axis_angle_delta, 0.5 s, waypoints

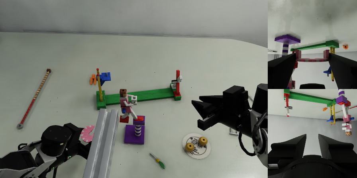R 270 -191 234, 71 59 -39, -61 79 8, 29. L 221 134 80, 74 -39 -54, 46 89 0, 65. Camera -122 -37 708, 66 5 -75, 8 -100 0

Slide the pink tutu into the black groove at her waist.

right position: 0.3 6.4 -2.7; rotation: 0.16 -0.13 0.98 21.4; gripper: 3.4
left position: 2.4 -0.8 4.0; rotation: -0.12 -0.10 -0.99 18.8; gripper: 2.5
